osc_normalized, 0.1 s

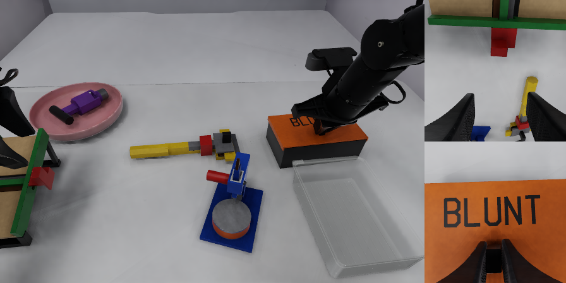R 420 -249 76, 40 5 -92, 11 -99 0, 12. L 293 231 162, 27 -22 -94, 96 12 24, 45. Camera -2 -16 427, 74 -4 -67, -5 -100 0

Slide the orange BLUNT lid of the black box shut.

[-0.002, -0.001, 0.000, 0.000, 0.000, 0.000, 0.87, 0.000, 0.000, 0.000, 0.000, 0.000, 0.000, 0.09]
